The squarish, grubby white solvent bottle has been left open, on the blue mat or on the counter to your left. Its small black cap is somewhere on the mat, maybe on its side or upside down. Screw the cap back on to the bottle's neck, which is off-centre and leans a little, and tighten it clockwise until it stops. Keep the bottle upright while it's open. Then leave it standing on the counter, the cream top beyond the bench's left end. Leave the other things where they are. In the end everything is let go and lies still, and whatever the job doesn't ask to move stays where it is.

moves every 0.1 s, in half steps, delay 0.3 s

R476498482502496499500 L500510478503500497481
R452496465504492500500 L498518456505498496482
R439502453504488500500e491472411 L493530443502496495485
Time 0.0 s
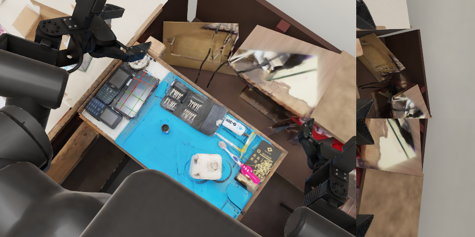C579 R605690279541556572588498452108e532653161 L478662337565559548561498421107e411648233

R464504469502494499500e513476435 L496520463501498497493e479470440
R463506467499494498500 L495522461499498498481e468460446
R446496465504490499500 L494520453506500498482
R434502453503488501500 L494530440502498495486
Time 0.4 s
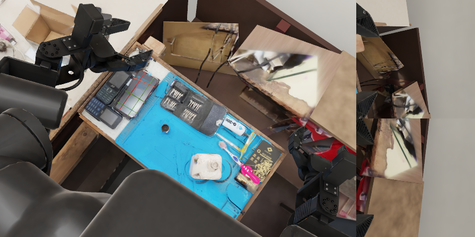C579 R597690273537554575590499456108e530650151 L478666329566555551562497422090e411644220

R460506469501492502500e507470446 L495526461499498498494e464450458
R462502470502494499500e511466446 L495526461499500498486e465450464
R449498464504490499500 L498524451503500497487
R432506453503488501500 L493534438500498496490
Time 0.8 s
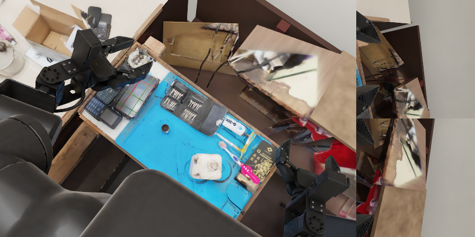C579 R587688266532551580593500462108e528643138 L477669321567551554563499422072e405633207

R460504469500494500500 L495524459e464448480
R459506471500494500500 L497526458499500498500e465450488
R446498467504490499500 L500522451505500496500
R431506456503488501500e489446451 L496534439500498496500
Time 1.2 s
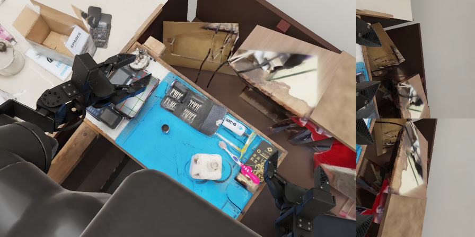C579 R578688259528549583595500468108e527635128 L477672312568547556564499423061e400622199

R457506472501494502500 L495524461e470460499
R457508472503494501500 L496522463501498497500e459462512
R445502470506490500500 L501522448505502496500
R430514459503488501500 L497534437500500496500
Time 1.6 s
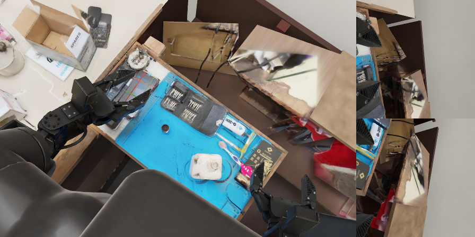C579 R569688254524547585596501473108e525628122 L476676305568545558565499424061e397614196

R457512472500494500500 L496522463e475476512
R454512475501494502500 L496520463501498497500e464480523
R442506473504492500500 L501520448504500494500
R428514464503490501500 L499534436502500495500
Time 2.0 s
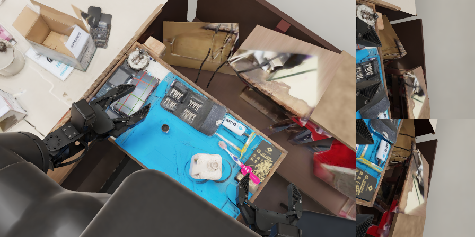C579 R559688248519544588598500479108e523622117 L475680297569541560566500425061e393609196

R454512477501494502500 L499522464e478492520
R455512479503494501500 L497522465499498498500e469496531
R442508478506490498500 L502522450502500495500
R428518470503490501500 L500532440502500495500
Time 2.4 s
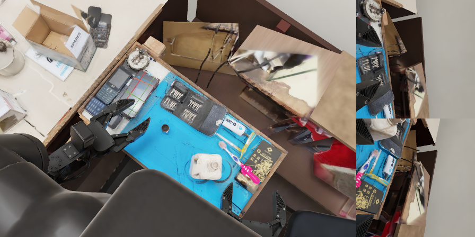C579 R548689243514541590599501484108e521617114 L475683288570536562566500425061e390607198

R456512481501494502500 L500520466e485510523
R455510483503494501500 L504526473503498497500e480520536
R441508480506492498500 L511532463504500494500
R432516475504490500500 L511540457502500495500
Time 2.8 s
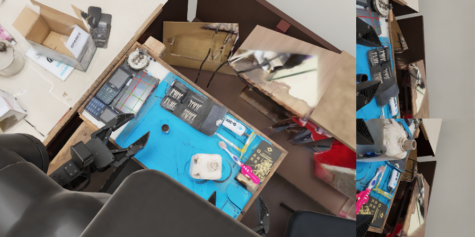C579 R538691239509538592599501489108e520615113 L475688280570533563567500426061e388608201

R455512483503494501500 L506526476e498528522
R465510488 L509524494501500497500e489530537
R465506488 L516524502
R465508488 L515524505501500497500
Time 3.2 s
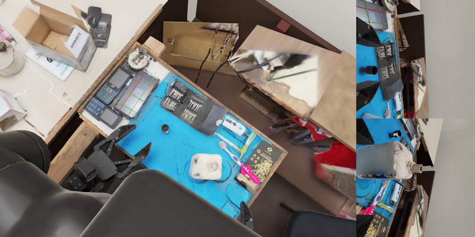C579 R527692235505534594600499495108e518614113 L476694274570529565568500426061e388614205

R470506490 L511518506
R476504492 L509514505e496522527
R481504495 L509512505e491518532
R485504495 L509510501502502499500
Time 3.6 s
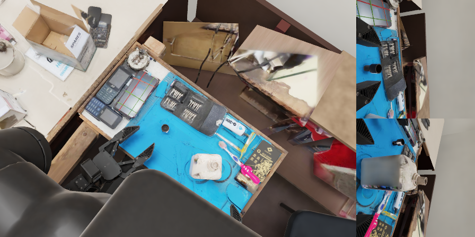C579 R521693234505534594600499495108e516613113 L478698275571528565568500426061e387619210

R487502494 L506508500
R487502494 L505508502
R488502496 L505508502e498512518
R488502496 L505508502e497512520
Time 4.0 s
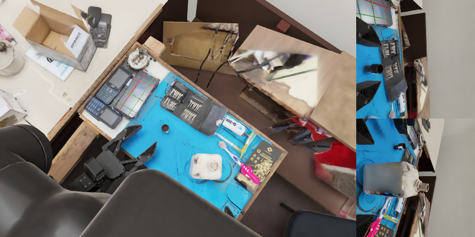C579 R518693233505534594600500495108e515613113 L479700275571527565567501426061e387621213

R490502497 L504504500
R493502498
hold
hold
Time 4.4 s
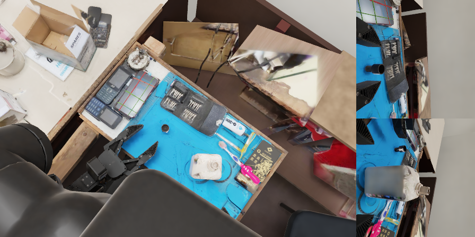C579 R516694232505534594600500495108e514613113 L480701276571527565567501426061e387623215

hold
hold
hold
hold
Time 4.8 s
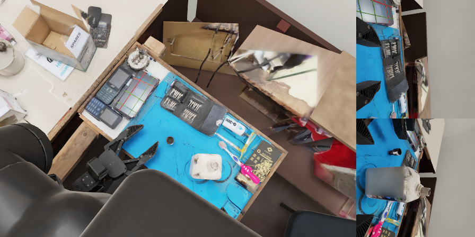C579 R516694232505534594600500495108e514613114 L480701276571527565567501426061e387623216

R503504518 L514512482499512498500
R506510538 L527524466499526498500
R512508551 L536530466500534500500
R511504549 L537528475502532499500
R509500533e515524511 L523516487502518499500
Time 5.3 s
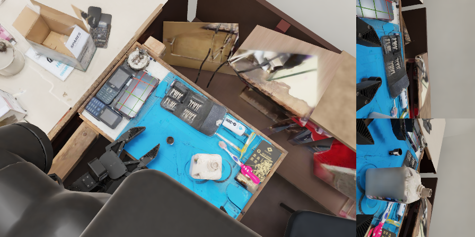C579 R516696235504535593600500495108e514615115 L483704272577526558560500420061e387625218

R506502528e521522509 L523512499500508500493
R505504528 L527510504500504500493
R505502528 L527508509500502500495
R504502522 L523506504
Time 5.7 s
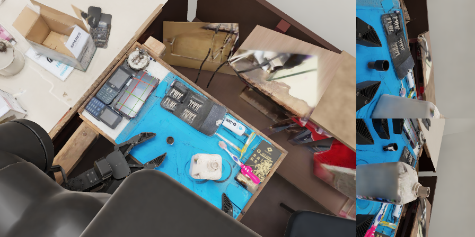C579 R518697243505535594600500495108e514621118 L489708269585526546548500412058e388629224

R503500514 L514502503
R500500506e515506500 L512502504500502500495
Re519504499 L512502504500502500495
L512500504
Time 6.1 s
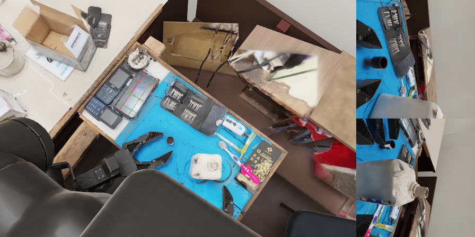C579 R518697246505534594600500495108e516623119 L493709270585526545547500412055e390631224

L510502505
L510502505
L510504505
L509502501
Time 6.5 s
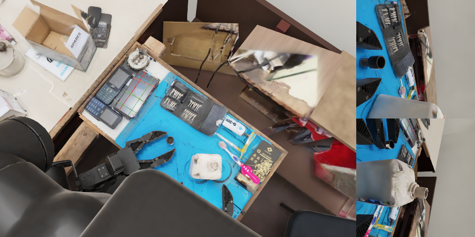C579 R518697246505534594600500495108e517624119 L495710271586526545546500411051e390632225

L504502500
hold
hold
hold
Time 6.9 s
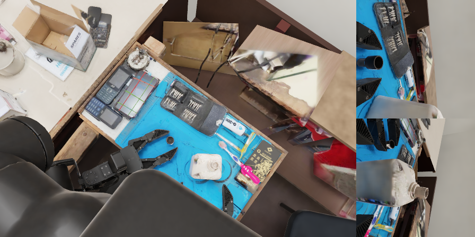C579 R518698246505534594600500495108e517624120 L496710272586526545546500411051e391633225

R502504516
R505510528
R503508531
R500506517
R499506513500502500492
R499508513500502500492e514514509
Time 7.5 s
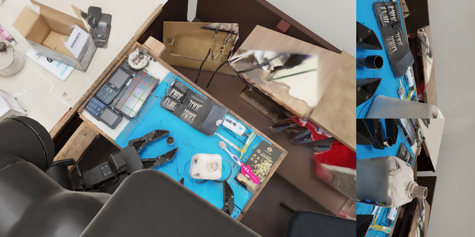C579 R519699251505534594600500495108e517627122 L496710272586526545546500411051e391633225

R500508515500500500493e518516508
R499506513
R497506510
R497506510
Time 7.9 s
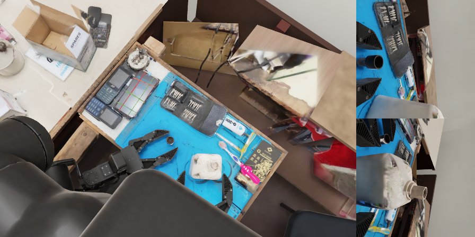C579 R519700254506534594600500494100e517629124 L496710272586526545546500411051e391633225

R497506510
R499504509
R500504504500500500460e512506504 L500500500500500500460
R498504501500500500460e513504501 L500500500500500500460
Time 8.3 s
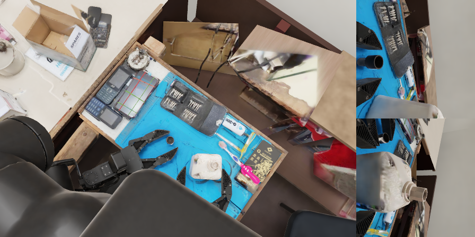C579 R519700256505534594600500494100e519631125 L496710272586526545546500411051e391633225

R497504499498500501460 L500500500500500500460
R497502499498500501460 L500500500500500500476
R497504499500500500460 L500500500500500500478
R499504498500500500460 L500500500500500500478
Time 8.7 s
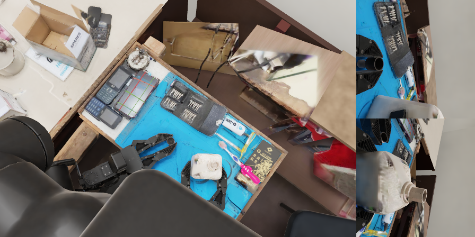C579 R519700256506534594600500494074e520632125 L496710272586526545546500411023e391633225

R499504498498500501460 L500500500500500500478
hold
hold
hold
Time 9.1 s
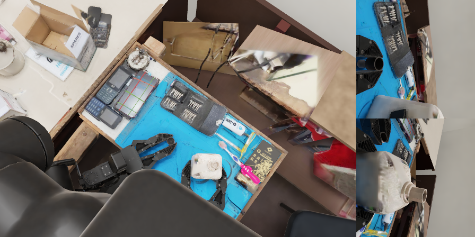C579 R519700257506534594600500494074e520632125 L496710272586526545546500411023e391633225

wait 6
R497484508 L500470500508502503490
R493466516 L502440499515506505490
R493452526502496499490 L498440501524510508490
R497438536506494500490 L496458501532512511490
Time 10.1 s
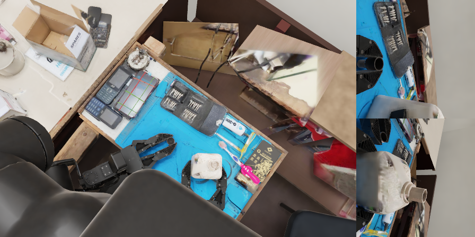C579 R519700257506536593600500494074e519631125 L496708272586526545546502411023e390632225

R504444543506486500490 L497466503534512510490
R505452552504480499490e542522514 L498466505534512510490
R516458558505478496490 L496468506534512510490
R515460561507476497490 L495468509534510510490
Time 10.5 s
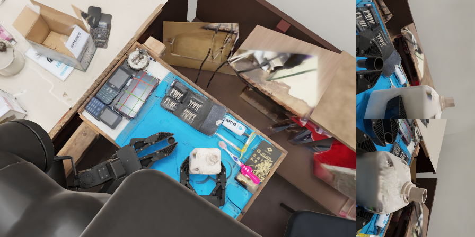C579 R517695262497539592600501502074e522632126 L497697272588522542536527411023e385626226

R517468560507478497490 L495468510534510510490
R520470561507480497490 L497466510534510510490
R516472563506478498490 L497466510534510510490
R513476561506478498490 L497466510536510510490
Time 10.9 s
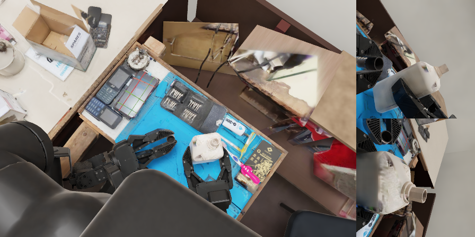C579 R518692270483539590598502518074e529637130 L496692273589519540527549417023e382623227

R509476561507478497490 L496468512536510510490
R502476559507478497490 L496468512533510508490
R491478559507478497490 L498468511535510508490
R484478558508478499490 L498468511535508508490
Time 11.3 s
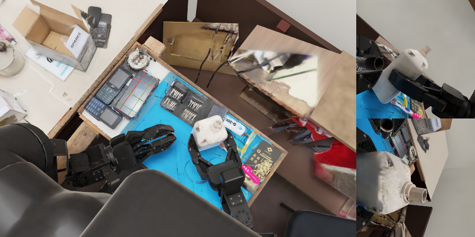C579 R519691280468539586594502534074e537644140 L496686275591516538517570431023e380620228

R476478554506476500490 L496468512535508508490
R475480551506476500490 L496468512537508507490
R470478550509478501490 L496468512537508507490
R468478549509478501490 L498468511535508508490
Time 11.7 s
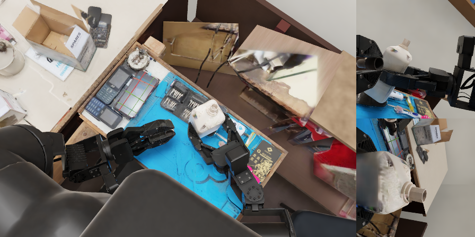C579 R515691289454539580587502549074e544649152 L496679277593512535508587451023e378618229

R467478547509476501490 L499468513535506508490
R469478547509476501490 L498466511537506507490
R483480533508486499490 L498466511537506507490
R495480519508496499490 L498468511537506507490
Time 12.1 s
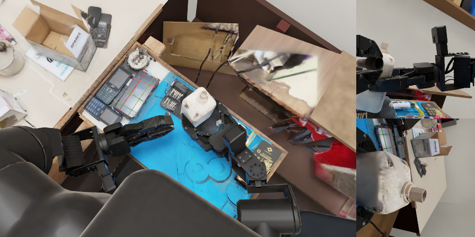C579 R508691297439537570576502565074e548652164 L495672280594507533500598479023e376615230

R497484508 L498468511536506505490
R497484508 L498468511536506505490
R498482507 L499470513536506505490
R498482507e514496503 L501470514536506505490
